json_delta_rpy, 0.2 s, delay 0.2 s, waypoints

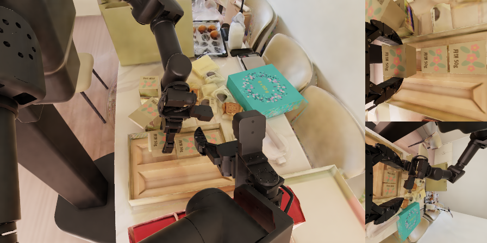R 382 -191 352, -6 90 -43, 100 7 0, 86. L 242 -59 108, -25 1 -97, -2 -100 0, 86. Camera 243 -513 838, 9 59 -80, 99 -15 0

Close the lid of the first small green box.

{"right": {"position": {"x": -0.9, "y": 0.3, "z": -0.2}, "rotation": {"roll": -0.1, "pitch": 0.2, "yaw": 0.0}}, "left": {"position": {"x": 4.3, "y": 1.4, "z": -8.0}, "rotation": {"roll": 0.0, "pitch": -0.2, "yaw": -0.2}, "grip": 0.76}}
